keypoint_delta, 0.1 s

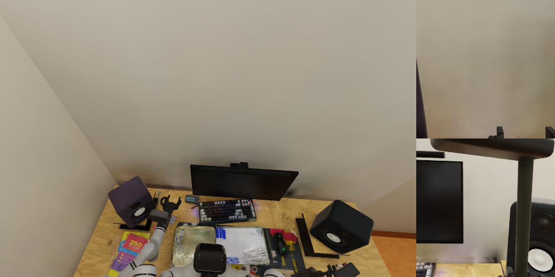R 572 984 129, 10 24 97, 99 -6 -9, 13. L -191 1082 496, 19 25 95, 98 0 -19, 62. Camera 1289, 1 73 68, 100 -2 0

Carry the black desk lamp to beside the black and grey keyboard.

R478497519495495500470496505 L501499499503501497503500500
